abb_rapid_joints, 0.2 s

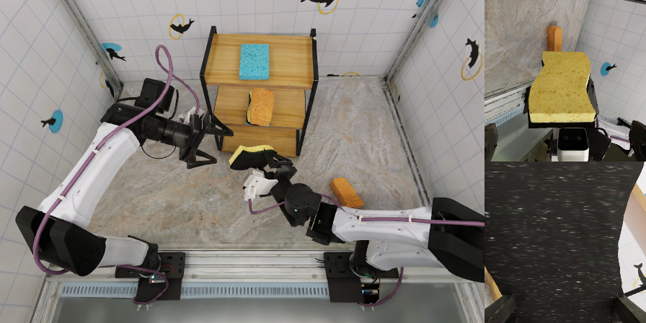R joints 68 72 25 44 40 -54, 238 -23 226, 89 46 -4, 28 -47 84, 56. L joints -19 80 78 -60 55 -49, 238 80 284, 0 -86 -51, 27 -49 83, 96. Camera -121 2 845, 49 4 -87, 0 -100 -4
T_ROB_R: MoveAbsJ [67.6,72.1,24.9,44.0,39.7,-54.4], vmax, fine, tool0;
T_ROB_R: g_MoveTo 56.3;
T_ROB_L: MoveAbsJ [-19.3,79.9,77.9,-60.4,54.7,-48.7], vmax, fine, tool0;
T_ROB_L: g_MoveTo 95.8;

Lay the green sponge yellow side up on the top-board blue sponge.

T_ROB_R: g_MoveTo 15.9;
T_ROB_L: MoveAbsJ [-25.3,75.4,70.8,-47.8,49.8,-58.2], vmax, fine, tool0;
